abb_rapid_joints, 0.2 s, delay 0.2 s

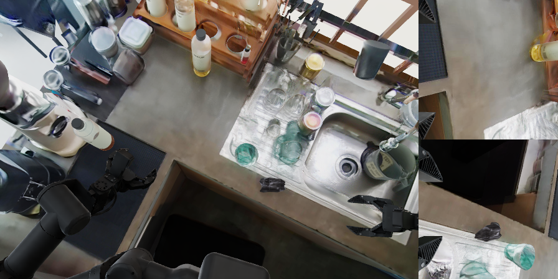R joints -46 -85 47 -95 -40 -6 90, 372 -320 181, -17 67 -72, 97 24 -1, 74. L joints 75 48 89 -152 102 59 13, 288 362 161, 64 -14 -76, -23 -97 -1, 108. Camera 217 104 1253, 19 7 -98, 37 -93 0
T_ROB_R: MoveAbsJ [-46.4,-84.7,47.4,-95.0,-40.2,-6.1,89.6], vmax, fine, tool0;
T_ROB_R: g_MoveTo 74.4;
T_ROB_L: MoveAbsJ [75.5,48.5,89.4,-152.2,101.8,58.5,12.9], vmax, fine, tool0;
T_ROB_L: g_MoveTo 108.0;

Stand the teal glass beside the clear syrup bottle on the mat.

T_ROB_R: MoveAbsJ [-46.2,-85.4,47.1,-86.4,-42.4,-12.6,95.5], vmax, fine, tool0;
T_ROB_R: g_MoveTo 75.7;
T_ROB_L: MoveAbsJ [79.4,76.1,83.2,-151.5,116.0,47.1,36.6], vmax, fine, tool0;
T_ROB_L: g_MoveTo 107.6;
